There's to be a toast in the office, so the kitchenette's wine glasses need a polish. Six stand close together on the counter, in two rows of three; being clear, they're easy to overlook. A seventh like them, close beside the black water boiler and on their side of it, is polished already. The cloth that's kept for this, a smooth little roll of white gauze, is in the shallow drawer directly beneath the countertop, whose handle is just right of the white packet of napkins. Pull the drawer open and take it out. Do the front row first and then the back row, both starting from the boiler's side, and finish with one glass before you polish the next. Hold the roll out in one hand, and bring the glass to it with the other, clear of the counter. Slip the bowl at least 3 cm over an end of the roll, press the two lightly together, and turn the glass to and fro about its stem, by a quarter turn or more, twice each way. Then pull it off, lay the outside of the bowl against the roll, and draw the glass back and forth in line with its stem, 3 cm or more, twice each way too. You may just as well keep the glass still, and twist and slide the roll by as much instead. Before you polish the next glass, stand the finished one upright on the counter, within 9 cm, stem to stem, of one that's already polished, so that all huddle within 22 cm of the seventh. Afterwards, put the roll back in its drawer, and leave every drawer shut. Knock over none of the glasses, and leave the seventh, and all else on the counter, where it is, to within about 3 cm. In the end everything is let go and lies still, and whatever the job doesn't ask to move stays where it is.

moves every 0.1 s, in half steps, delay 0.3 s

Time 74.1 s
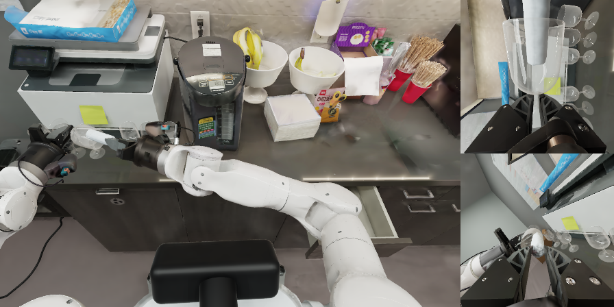C552 R428623356409509540538557573013e565632312 L401626367509522597501597478007e381596227

R500502500606488451490
R502506502600490453490
R502506500594490456490
R500504500512498493490
R500504502433506527490
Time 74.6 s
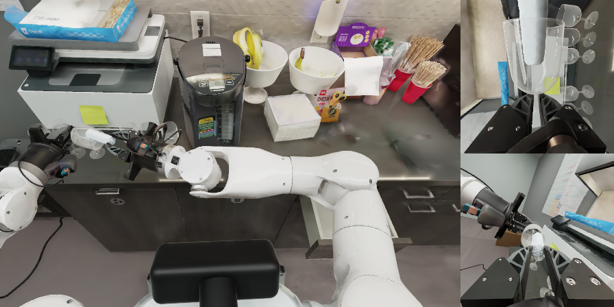C552 R428623356409509541532453582013e568613318 L400626367508523597501597477007e381596227

R500500500400510545490
R502498504394514549490
R502496504392514549490
R502496504391512551490
R502496504393512551490
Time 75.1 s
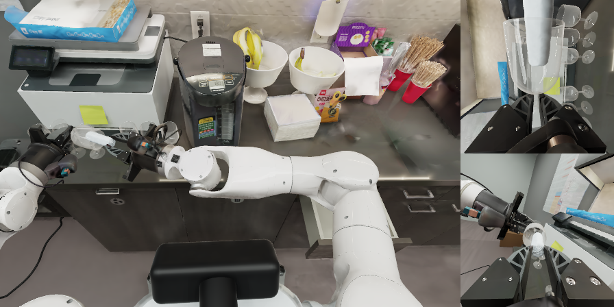C552 R428624356409510540537479590013e567615318 L401626367508523597501597477007e381596227

R502498506392514549490
R502496506398514545490
R504496506406512544490
R504498506488504509490
R504500506565496473490
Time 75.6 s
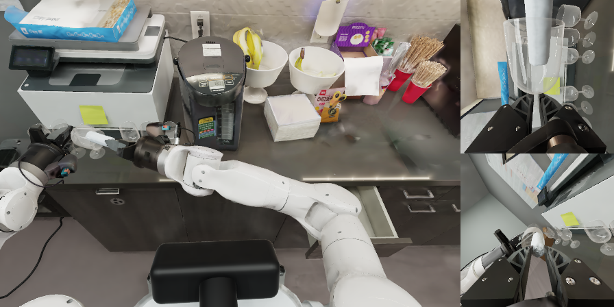C552 R428624355409511540535571561013e565634311 L401626366508523597501597477007e381596227

R500500502596490454490
R500500502606488451490 L498500500
R500502500608488451490
R500504500606488451490
R500504500609488449490
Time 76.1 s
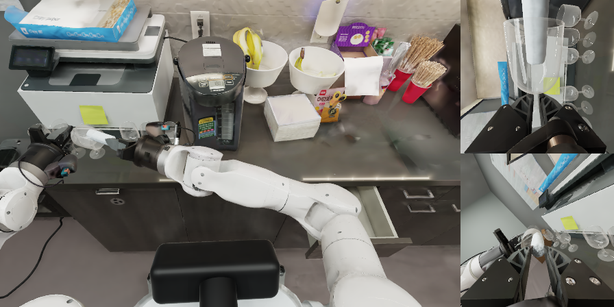C552 R428624356409509541537566566013e565634311 L400626367508523597501597477007e381596227

R502504500609488449490
R502504500600490453490 L500500498
R502504500592490456490
R500504502512498493490
R502504502433508529490
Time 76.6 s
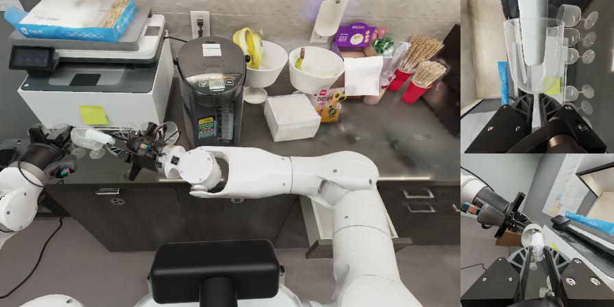C552 R428623356409509541532452582013e568613318 L400626366508523597501597477007e381596227

R502502502400512545490
R502498502394512549490
R502496504393512551490
R502496506391514551490
R502496506392514549490
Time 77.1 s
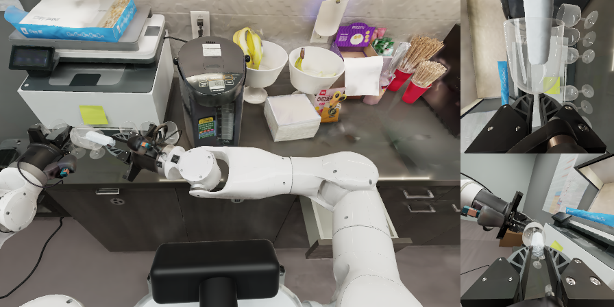C552 R428625355409511540537479590013e567616318 L400626366508523597501597477007e381596227

R502496506392514549490
R502496506398512547490
R502498506406512544490
R504498508449508526490
R504500506486504507490
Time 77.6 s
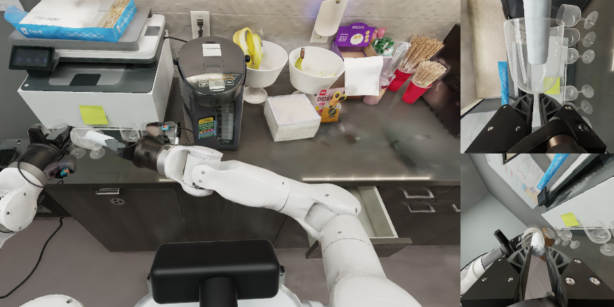C552 R428624355409511540533577554013e564635310 L400626366508523597501597477007e381596227

R504500506
R502498504
hold
hold
R500500502520498491490 L499502512500504498494
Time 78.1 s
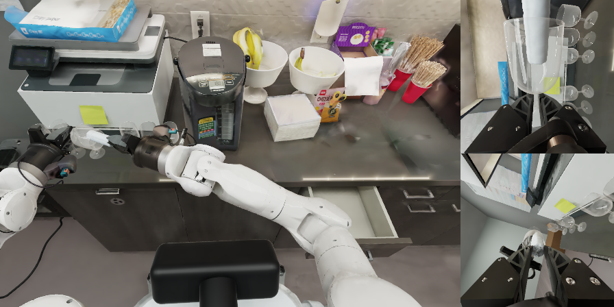C552 R428624356409510540522594526013e561642306 L400626366508523597501597477007e381596227

R500500502543496482490 L497504524500508498494
R500500500572492467490 L474508533
R500504498590490458490 L452508534
R498504496588488460490 L443504521
R498506494578490462490 L443502509
R498506496555494473490 L455494482
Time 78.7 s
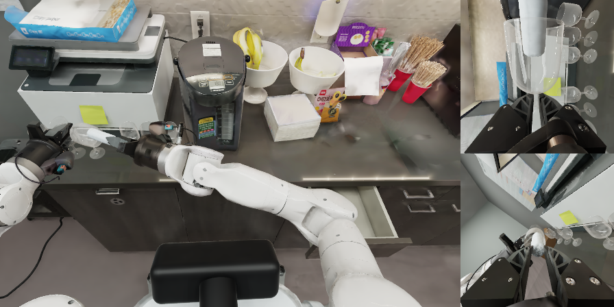C552 R428623357410509542535572560013e564637310 L397627370512522597500597477007e380596230

R498504496537494482490 L466488460
R500506496518496491490 L498486452
R500504500504500496490 L530488455
R500504498 L533496488
L515502517
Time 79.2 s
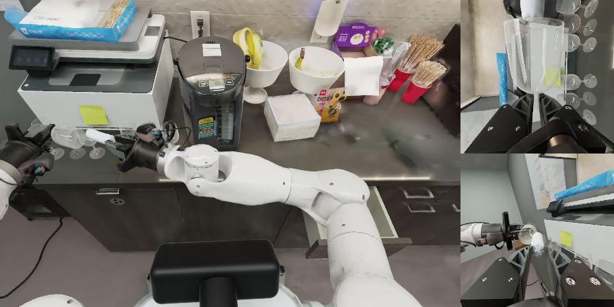C552 R428623356409509541542521588013e567625315 L388627367512522597501597477007e380596228

L511502515
L514498503
L529494489
L543494480
L539494480
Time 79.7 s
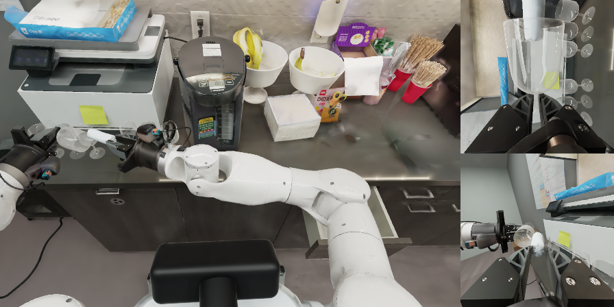C552 R428624357410510542543520588013e567625315 L393626365512523597501597477007e381595225

L529494485
L504498498
L488500509
L467502518
L457504526
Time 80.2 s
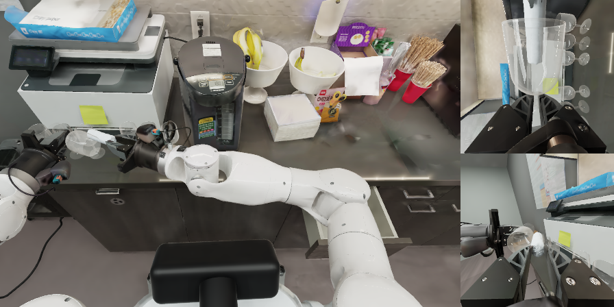C552 R428624356409510541542520588013e567625315 L400625362512523597501597477007e382595222

L463504522
L473502517
L496498506
L512496497
L533494486
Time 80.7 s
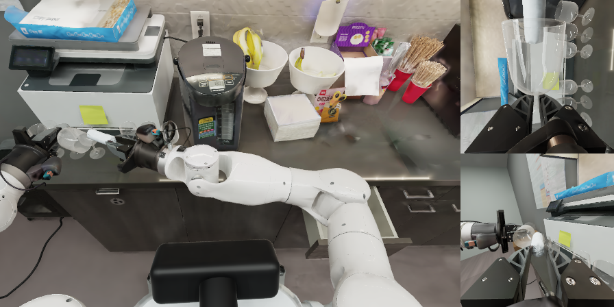C552 R428624356409510541542520588013e567625315 L393626365512523597500597477007e381595225

L543492478
L539494482
L529494485
L504498498
L490500508
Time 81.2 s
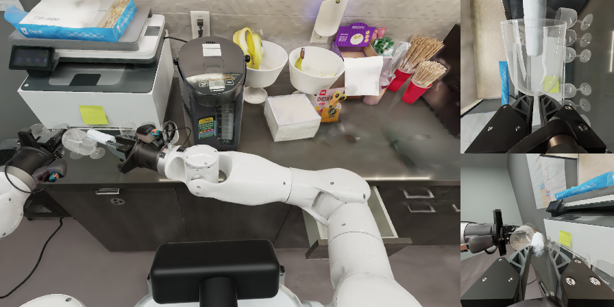C552 R428624356409510541542520588013e567625315 L398626363512523597501597477007e382595223

L469502521
L459504526
L461502522
L471502517
L480496497
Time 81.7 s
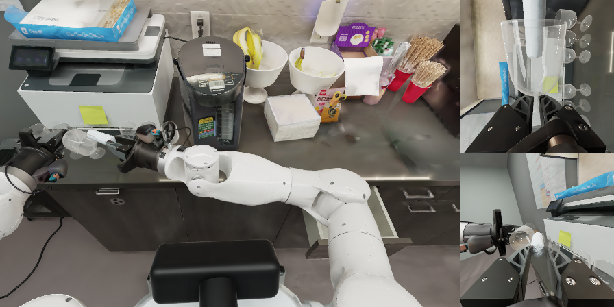C552 R428624356409510541542520588013e567625315 L397626364512523597500597477007e382595223

L483492477
L487492481
L492496494
hold
hold
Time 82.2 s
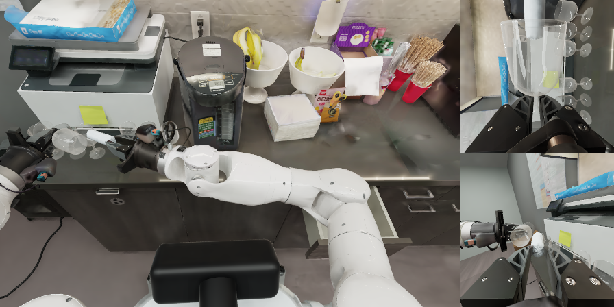C552 R428624356409510541542520588013e567625315 L391626364512523597500597477007e382595223

L482500489497496488494
L465502478493492476494
L473530487482490457494
L496558502471490443494
L517574513467492440494
L523576517467492440494
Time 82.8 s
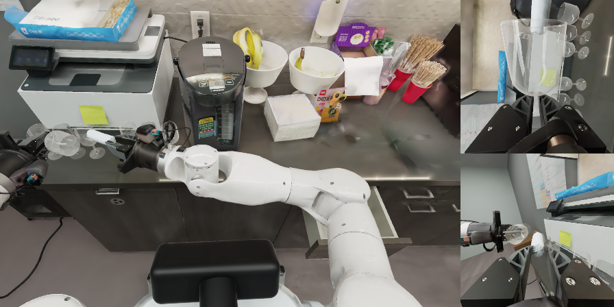C552 R428624356409510541542520588013e567625315 L387628361512526596515595473007e382594222

L529580523471488439494
L531584531475484437494
L540592542481478437494
L542596550485470439494
L553598557489466443494
